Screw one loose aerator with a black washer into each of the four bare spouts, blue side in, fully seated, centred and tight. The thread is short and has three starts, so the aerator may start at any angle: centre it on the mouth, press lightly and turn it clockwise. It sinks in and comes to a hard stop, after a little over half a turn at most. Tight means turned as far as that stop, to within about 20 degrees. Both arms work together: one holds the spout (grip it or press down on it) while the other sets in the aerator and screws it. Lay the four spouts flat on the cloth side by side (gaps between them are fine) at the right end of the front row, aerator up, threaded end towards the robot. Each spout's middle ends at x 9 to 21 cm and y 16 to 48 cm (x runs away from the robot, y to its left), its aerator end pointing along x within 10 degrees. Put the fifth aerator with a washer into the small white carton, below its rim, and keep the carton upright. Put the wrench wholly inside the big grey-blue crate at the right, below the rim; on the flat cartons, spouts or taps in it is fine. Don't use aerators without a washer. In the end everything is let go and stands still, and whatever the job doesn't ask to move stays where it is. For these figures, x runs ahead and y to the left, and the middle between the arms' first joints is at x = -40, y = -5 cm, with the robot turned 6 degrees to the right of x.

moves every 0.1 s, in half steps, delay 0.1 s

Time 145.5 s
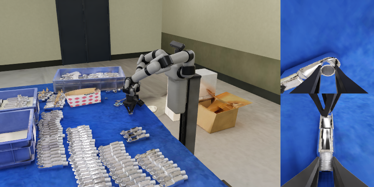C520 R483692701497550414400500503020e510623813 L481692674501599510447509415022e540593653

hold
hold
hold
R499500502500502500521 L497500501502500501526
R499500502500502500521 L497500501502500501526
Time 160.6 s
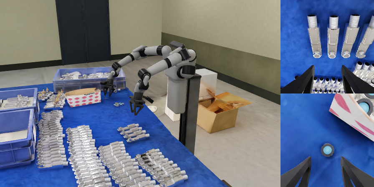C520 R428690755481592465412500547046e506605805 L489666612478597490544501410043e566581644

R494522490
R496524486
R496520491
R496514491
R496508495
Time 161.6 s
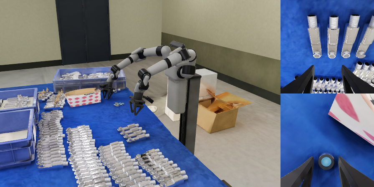C520 R427696752481591464412500547036e503608803 L489666612478597490544501410043e566581644

R500498500500500500486
R500498500500500500486
R501500498500500500487
R501500498500500500487
R500500500500500500493
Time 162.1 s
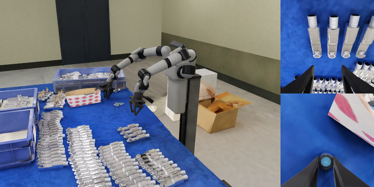C520 R427695752481591464412500547022e503608803 L489666612478597490544501410043e566581644

R500500500500500500493
R500500500500500500493
hold
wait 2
R505484507
R508466514
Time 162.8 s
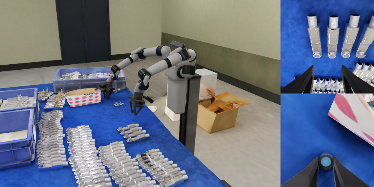C520 R427695752481591464412500547022e504607803 L489666612478597490544501410043e566581644

R513432523
R513406526
R502388513502496501490
R491382500505492503490
R460422473516474513490
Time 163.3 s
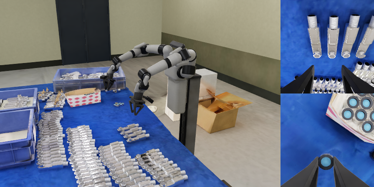C520 R428676757481592465411499546022e509599805 L489666612478597490544501410043e566581644

R432458453522456521490
R427494442527450522490
R430506441528450520490
R426506443527450522490
R427504446527450522490
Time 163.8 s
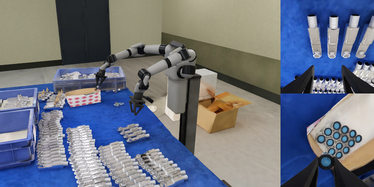C520 R410667748473594478404474507022e502599794 L489666612478597490544501410043e566581644

R429508447528452520490
R430512445526454519490
R441532449522460514490
R450548454518468512490
R471564470510482503490
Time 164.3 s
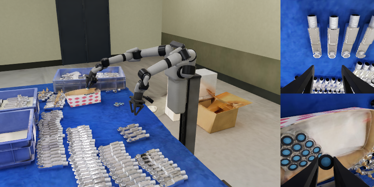C520 R390669738461591487416460463022e493606777 L489666612478597490544501410043e566581644

R487568479503494499490
R493558487e489536474
R496548491
R496534491
R495526493
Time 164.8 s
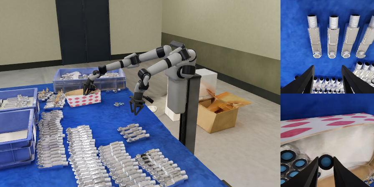C520 R386682735461591489419460458022e489615767 L489666612478597490544501410043e566581644

R499514493
R504510493
R502504496
R505504496
R504504497
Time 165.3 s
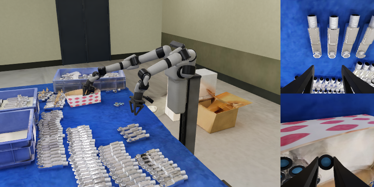C520 R385684734461591488419460458022e489617764 L489666612478597490544501410043e566581644

hold
hold
hold
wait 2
R501500498500498500515
R500500500500498500515
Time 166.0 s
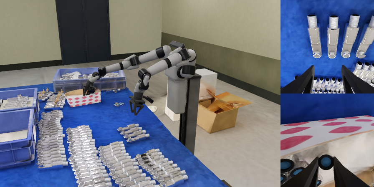C520 R385685734461592488419460458024e489617764 L489666612478597490544501410043e566581644

R499500502500500500511
hold
hold
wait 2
R504484502
R508468502
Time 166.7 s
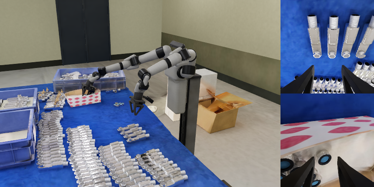C520 R386684734462592488419460457035e489616765 L489666612478597490544501410043e566581644

R511436506
R511408509
R514400512
R515406515
R513432514
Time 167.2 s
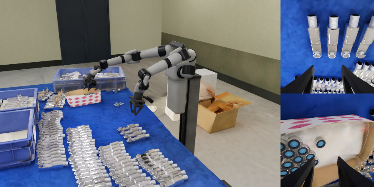C520 R389668734461591487419460457035e492607772 L489666612478597490544501410043e566581644

R511452509
R509478505
R506498501
R504506502
R504506500
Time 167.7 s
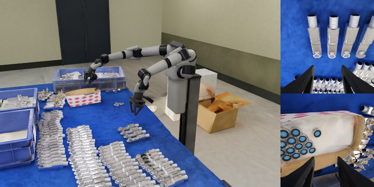C520 R390658735460591487420459457035e494601775 L489666612478597490544501410043e566581644

R504506500
R504506500
R504504500
hold
hold
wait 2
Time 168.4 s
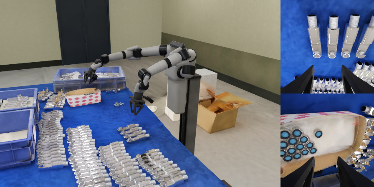C520 R391659735461591488419459457035e494601775 L489666612478597490544501410043e566581644

hold
hold
hold
hold
hold
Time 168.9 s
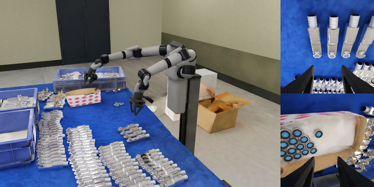C520 R391659735461591488419460457035e494601775 L489666612478597490544501410043e566581644

hold
hold
hold
hold
hold
